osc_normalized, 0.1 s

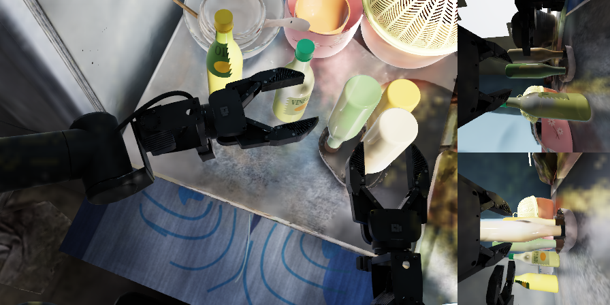R 486 -159 163, 95 32 4, -32 95 1, 76. L 502 -26 202, 56 -83 1, 83 56 0, 73. Camera 156 -22 850, 32 12 -94, 36 -93 0

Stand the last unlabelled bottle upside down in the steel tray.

[-0.079, -0.028, 0.059, 0.000, 0.000, 0.000, -0.39, 0.000, 0.000, 0.000, 0.000, 0.000, 0.000, -0.35]
